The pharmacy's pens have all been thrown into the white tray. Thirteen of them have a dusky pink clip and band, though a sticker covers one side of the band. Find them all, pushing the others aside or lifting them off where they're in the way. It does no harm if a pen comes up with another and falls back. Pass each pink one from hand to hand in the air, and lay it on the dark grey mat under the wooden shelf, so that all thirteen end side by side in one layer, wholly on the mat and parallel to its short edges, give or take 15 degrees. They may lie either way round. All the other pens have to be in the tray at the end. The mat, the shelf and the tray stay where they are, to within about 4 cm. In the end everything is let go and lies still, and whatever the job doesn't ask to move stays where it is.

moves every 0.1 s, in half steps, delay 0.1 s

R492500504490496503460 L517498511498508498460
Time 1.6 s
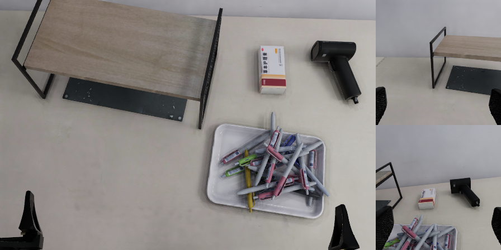C568 R575664279497509600599515502100 L419664282493513599600505506100

R486498509480492505460 L533496520496518496460
R477496515466488508460 L558490535494530496460
R471494520458486510460 L576484542494538494461
R465498528448486509466 L597482549494544492474
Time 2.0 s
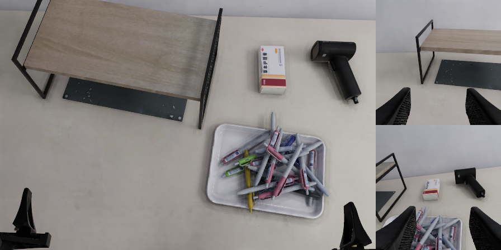C568 R572664280492521598598519504045 L425666285505519598600504494045

R462502532442488507483 L611488552494546492491
R456508538438490503495 L629502551492548492500
R452514543434492502500 L639510547492548492500
R453522549435498491500 L648526534490546495500
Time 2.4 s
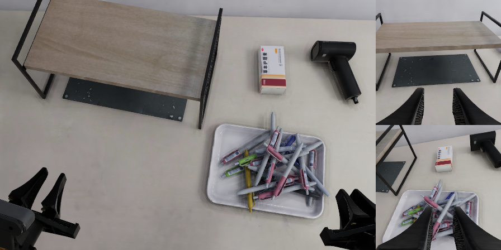C568 R566664284483547587597525506020 L441667292528526592595501470027

R453528551437500485500 L655538524490544497500
R451534551441502481500 L653554506492542500500
R453540549445504477500 L648562494494540502500
R454542543453506475500 L631566481496536504500
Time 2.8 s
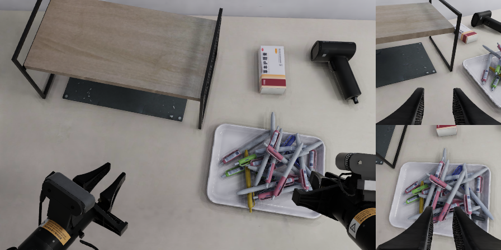C568 R555669293485578560598520498020 L469678295554537576582498443027

R458544536459506474500 L619566472498532504500
R466540530469506476500 L596558469500526502500
R471534524477506477500 L576550470500520502500
R487520515487504485500 L547526483502512500500
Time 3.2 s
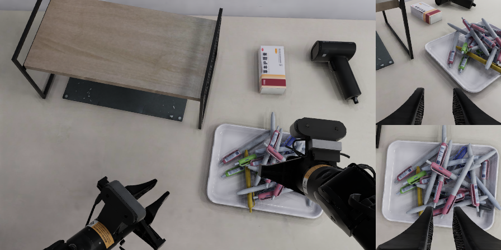C568 R547677299497592540599506492020 L487691290565543563569500428027

R498508508493504490500 L524506495502504496500
R504502506498502494500 L512496501
R506500506 L508494504
R506500504 L506494504
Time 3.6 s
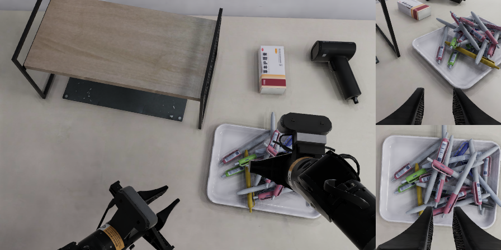C568 R545679300501593536600503491020 L491694288567543560567500425027

R506500504 L506494504
R506500504 L506494502
R504500502 L504496502
hold
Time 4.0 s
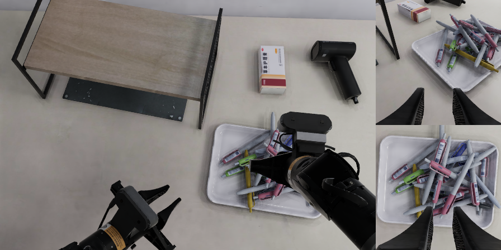C568 R546679300503593536600501491020 L491693288568542561567500426027

hold
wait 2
R506520504494512502500
R513542509486524505500
R523576515476544507500
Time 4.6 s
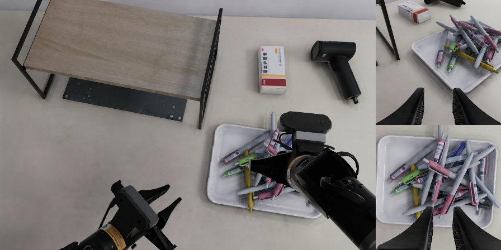C568 R547681300504594534599500488020 L492693289568542561567499426027

R529598518471560512500
R525596519471560514500
R519582517477554515500
R507548512487532513500
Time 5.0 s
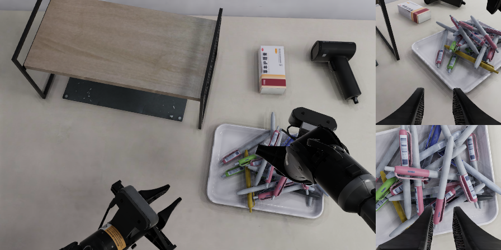C568 R553696303510598515591497460020 L492693289568542561567499426027

R498520508496518508500
R494504504500506506500
R494500504502504506500
R494500504
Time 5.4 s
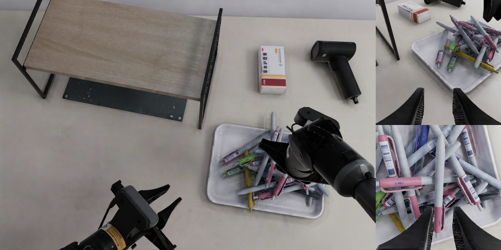C568 R554700303509599510587497451020 L492693289568542561567499426027

R494500502
R496500502
hold
hold
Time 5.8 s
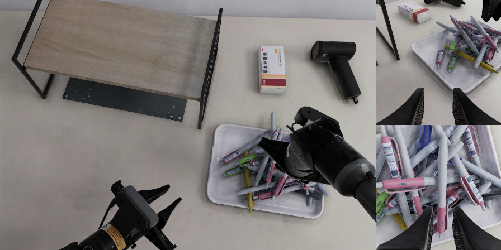C568 R553700304507599511587500450020 L492693289568542561567499426027

hold
hold
R502518500
R502534504
R504552504
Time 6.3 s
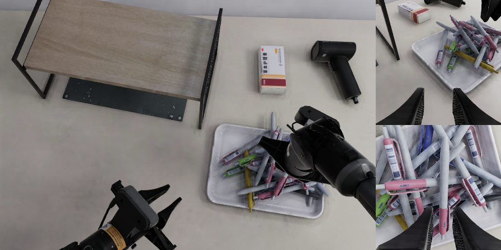C568 R553701305506599512586501449020 L492693289568542561567499426027

R506564502
R508556500
R508546500
R508528498
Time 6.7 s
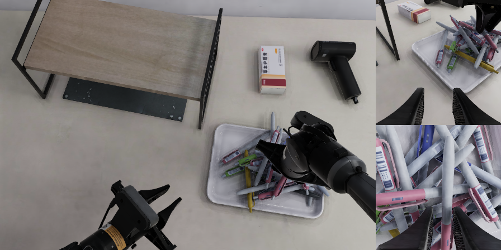C568 R553709305505599511586502449020 L492693289568542561567499426027

R506516498
R508510496
R508508496
R506506496
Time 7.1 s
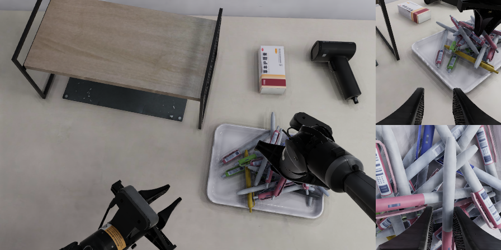C568 R553711306505599512586502449020 L492693289568542561567499426027

R506506494
R506506494498498496480
R504504496498500498480
R502502498498500498491
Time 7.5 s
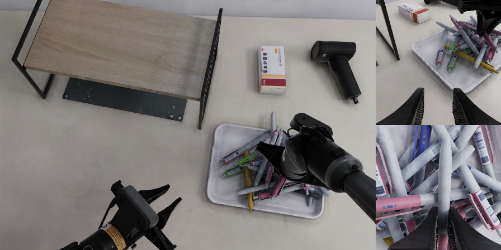C568 R553712306506599511586501450009 L492693289568542561567499426027

R500502498498500498491
R500502498500500498491
R500472496 L530500498502498500500
R498442494 L560498497504496498500
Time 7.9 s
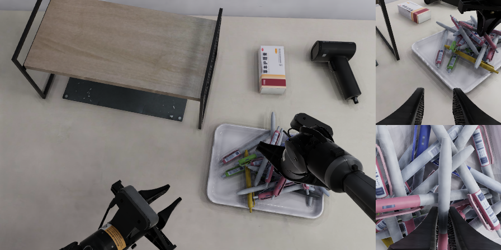C568 R554712306506599512586500449009 L492693289568542561567499426027

R468410492501512514491 L606496494506494496500
R434386496506522530491 L636496493508490494500
R406404497506534542491 L632498493506490496500
R392430494507538548491 L612500492504490498500
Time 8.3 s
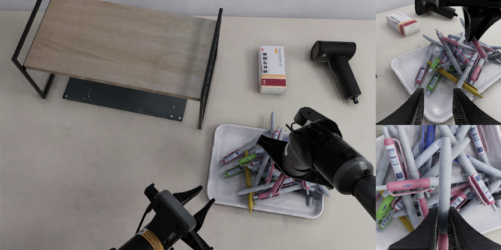C568 R551702305504599511584503445009 L508692288568537564569499427027

R424460496504528536491 L562506495502494500500
R456472498503514522491 L526508495
R478478505505506512491 L504508496
R486480509506502508491 L502504496
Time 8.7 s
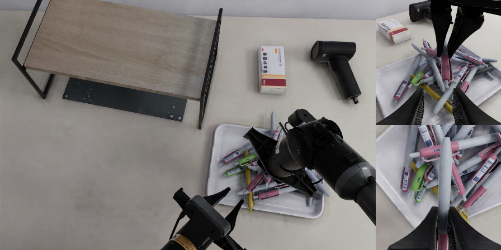C568 R539696302488599511571517432009 L522692287565534567572499431027

R488480509506502506491 L502502496
R488480509506500506491 L502502496
R490484509506500504491
R492488506
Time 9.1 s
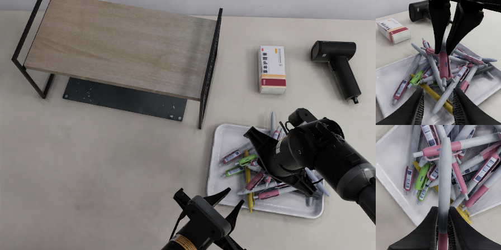C568 R538695303487598513571518432009 L522692287565534567572499431027

R496494504
R498496502
hold
hold
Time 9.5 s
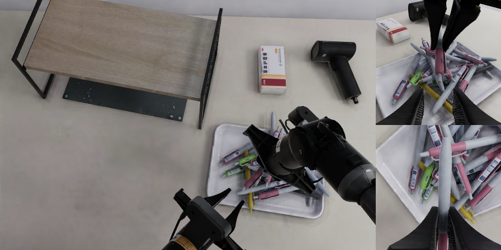C568 R538693304486598514571520433009 L522693287566535567572499430027

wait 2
L515502515
L528502531502498498500
L538502540
L539502548
L532500540
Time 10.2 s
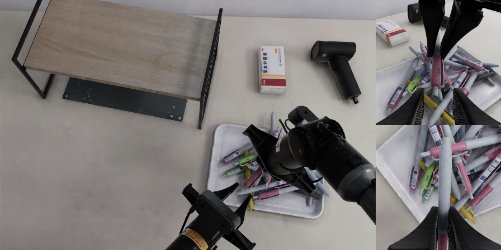C568 R538693304486598514571520433009 L527693291565534568573498431027

L526500531
L513500517
L505500510
L500500506
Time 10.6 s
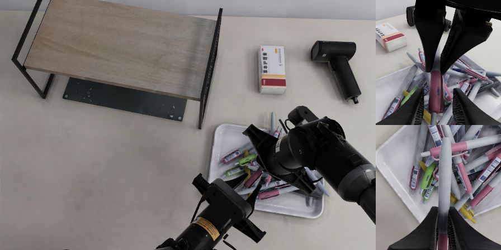C568 R538693304486598514571520433009 L531693295565534568573498431027

L500500506
L500500506
L498500504
L500500502502500500472
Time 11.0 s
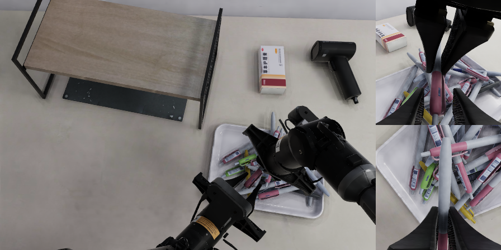C568 R538693304486598514571520433009 L531693296565534568572499431027

L500500502502500498472
L500498500502500498487
L500500500502500498487
L500500500502500500487
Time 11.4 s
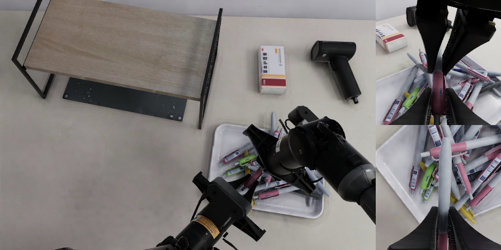C568 R538693304486598514571520433009 L531693296565534568572499431013

R500500500500500500514
R500500500498500502511
R500502500498500502507
R500502498
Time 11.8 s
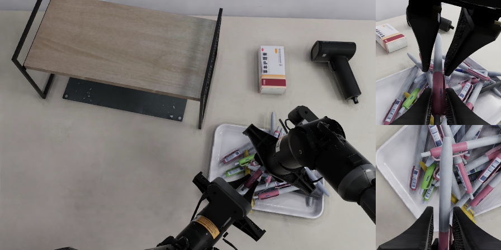C568 R537693304485598514571521432019 L531694296565534568572499431013

hold
hold
R506476496 L477512489498498500490
R512452491500498498500 L457526480496494500490
R516452495508482496500 L411526489492482504490
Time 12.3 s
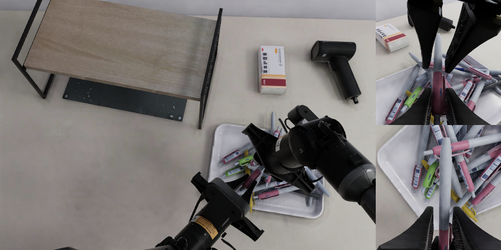C568 R537691304484598515571521433019 L529695296564534569573500431013

R520464501512468493500 L380518500486474507490
R521490509518452493500 L355510518484464507490
R523506513522442491500 L345508528484462505490
R523516515524438491500 L342510545486462505490
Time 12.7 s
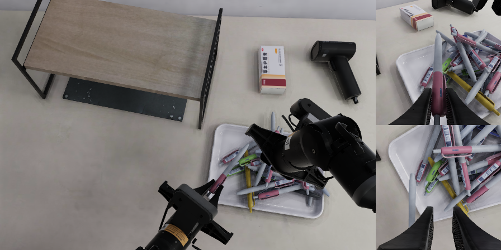C568 R539686304483597518582524448019 L510698295554541574580501441013

R519520515524436491500 L343514553488466503490
R517520517524436493500 L349516560492470500490
R515520517524436493500 L357516564496476500490
R517518517526436493500 L366516569500482498490
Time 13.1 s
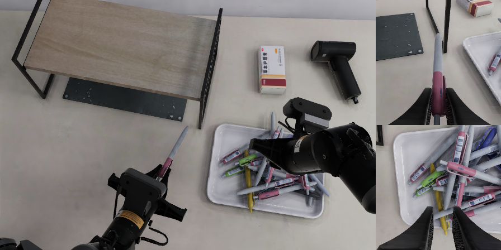C568 R543689306480595523596524484019 L483701304537547580591501458013

R517518515526438493500 L370516573502484496490
R515518515526438493500 L372520575502486496490
R515518517526438495500 L374524575502488498490
R515518517526436495500 L374524575502488498490
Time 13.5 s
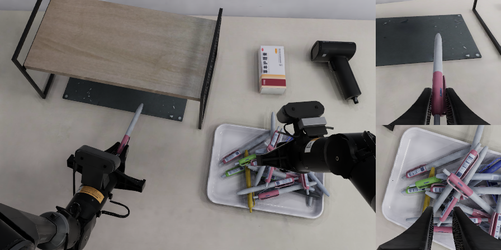C568 R545691308474593526595521523019 L460704318528546584595500468013

R515520515524436493500 L376524577504488498490
R515522515524436493500 L384522586506490498490
R517528513522438491500 L393522594506490498490
R517528511522440493500 L413522601508492498490
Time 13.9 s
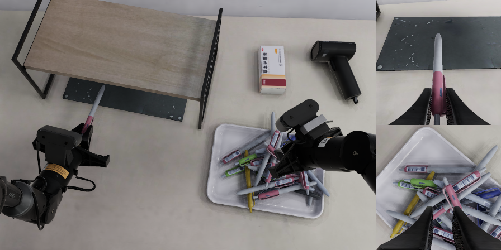C568 R547693311466590528580512558019 L439708331522544587597500476013

R515528509520444493500 L432526606508494498490
R512524507516454493500 L459530598508496498490
R510524505512462495500 L483528589506498498490
R506518502506478498500 L495520552
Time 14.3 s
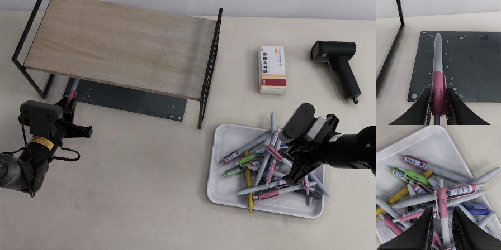C568 R549695314460587528559502581019 L429712349519537591598501479013

R502514498500490500500 L497514524
R500510498 L498510506
R502510498 L498508502
R502510498 L498506500
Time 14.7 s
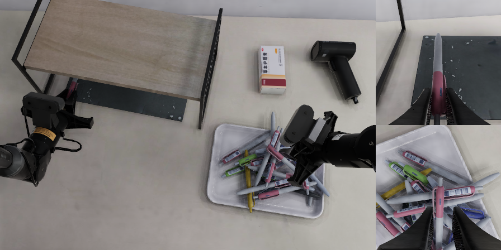C568 R550696314459587527553499585019 L428713354519536591598501479013

R502508498 L498506500
R500506498 L498504500
R500504498
hold
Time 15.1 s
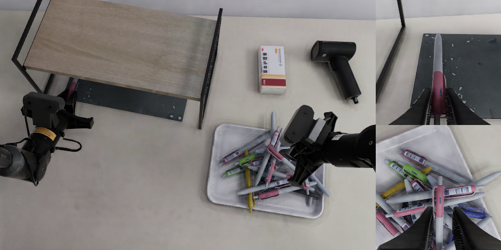C568 R550697314459587527553500585019 L428714354519537591598500480013

hold
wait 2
R492516502 L505504518
R484532507 L510510536
R479548511 L513518547
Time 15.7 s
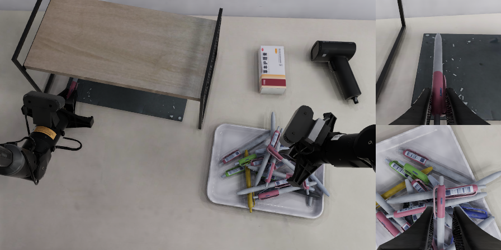C568 R550698314458587525554501584019 L428715355519537591598500480013

R475554513 L517522551500500498490
R479548511 L512524535
R483538511 L507524522
R490522507 L503516510
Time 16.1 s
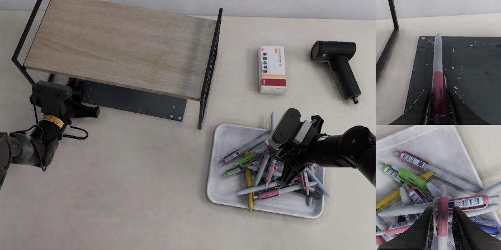C568 R546706316458587525554502584019 L430718362520537591598500478013

R496510502 L500508504
R500504500
R500504498
L500496502
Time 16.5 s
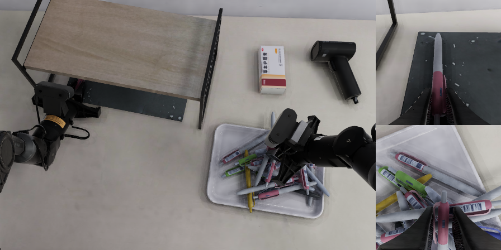C568 R545707317458587525554502584019 L431720363520537591598500478013

L500496502
R500502500502500498480 L502496502502498500514
R500502500500500498480 L502498502502498500506
R500500500500500498486
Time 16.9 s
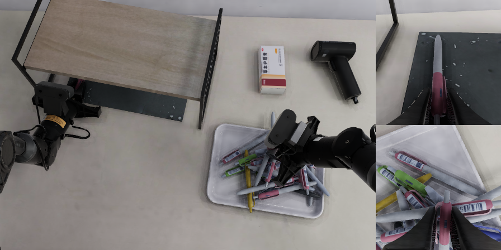C568 R545708317459587526554501584014 L431720363519537591598499480018

R500500500500500498486
R500500500500500498486
hold
hold
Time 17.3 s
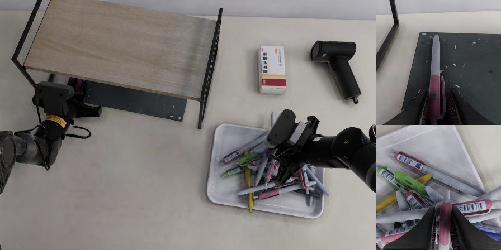C568 R545708317459587526554501584014 L431720363519537591598499480019

R490484507502498504490 L495488474
R483470513504498508490 L489478451
R467454524504500506490 L489464414
R456440532504500506490 L490452394500502500500
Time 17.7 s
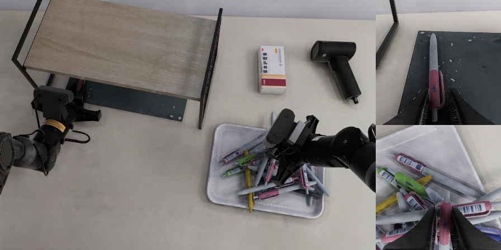C568 R544707317458587526554500584014 L431719358519537591598499480019

R465408524502504506490 L516450383498508502508
R483386511 L540452380498512502508
R496408492490532505490 L576458388494518502500
R499440480478558507490 L606464394492524502500
